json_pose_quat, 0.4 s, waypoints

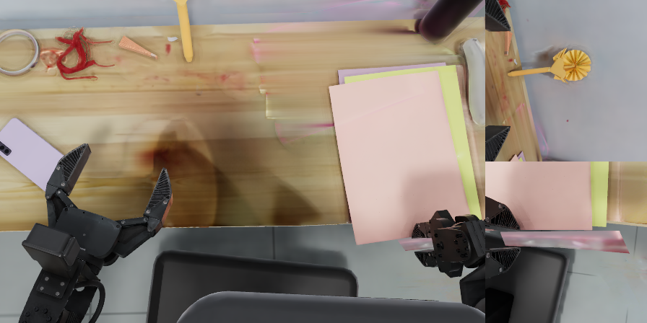R 198 -257 39, 0 0 -100, -96 -27 0, 23. L 267 215 212, 95 -16 -27, -17 -99 0, 108. Camera 156 45 846, 18 2 -98, 14 -99 0
{"right": {"position": [0.198, -0.257, 0.039], "rotation": [0.001, 0.797, -0.604, -0.001], "gripper": 0.023}, "left": {"position": [0.267, 0.215, 0.212], "rotation": [0.051, 0.795, -0.068, 0.601], "gripper": 0.108}}

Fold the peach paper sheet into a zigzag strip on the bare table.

{"right": {"position": [0.206, -0.254, 0.040], "rotation": [0.000, 0.797, -0.604, 0.000]}}
